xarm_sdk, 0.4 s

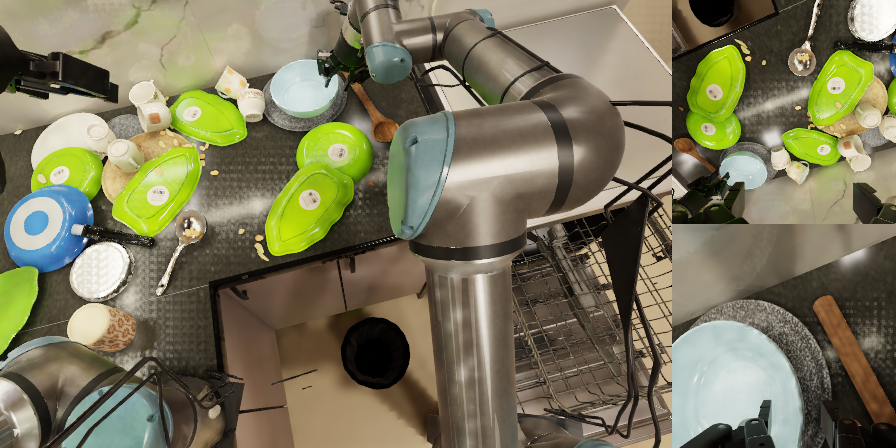R 774 106 62, 14 33 -93, 9 -94 -32, 44. L 378 357 436, 48 -2 -88, 2 100 -1, 88. Camera 77 -10 771, 41 10 -91, 11 -99 -6
right.set_servo_cartesian([774.2, 106.4, 61.6, -160.9, -9.3, 2.4])
right.set_gripper_position(425)
left.set_servo_cartesian([378.1, 357.1, 435.7, -179.6, 28.8, 178.9])
left.set_gripper_position(850)

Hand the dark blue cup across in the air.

right.set_servo_cartesian([770.2, 100.0, 77.4, -160.9, -9.0, 2.3])
right.set_gripper_position(847)
